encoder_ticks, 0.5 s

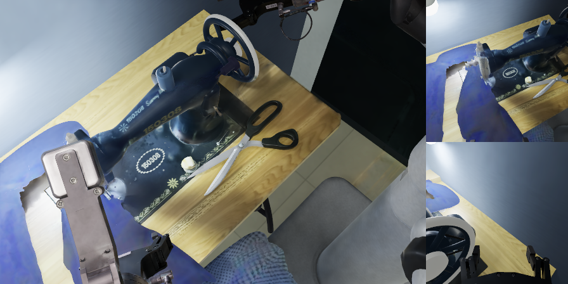R joints 12 9 -15 -99 2 35 33, 525 -1 143, 64 69 -34, 73 -68 0, 71. L joints 78 50 -93 -127 -46 60 -57, 253 432 240, 50 -23 -84, -38 -92 3, 71. Camera 93 433 783, 33 -31 -89, -69 -73 0
2185,2156,1875,917,2069,2446,2421,71,2941,2622,989,606,1529,2735,1396,71

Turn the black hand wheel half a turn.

2188,2131,1851,937,2057,2435,2398,71,2941,2622,989,606,1529,2735,1396,71
